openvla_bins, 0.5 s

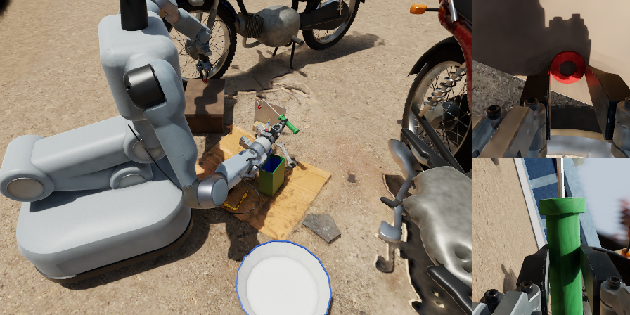R 230 -166 1314, 64 -62 44, 7 -53 -84, 22. L -202 -502 1808, -3 64 77, -90 31 -30, 24. Camera 1109, 0 -71 -71

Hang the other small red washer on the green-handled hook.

128 128 128 128 128 128 1 136 114 96 123 129 125 0
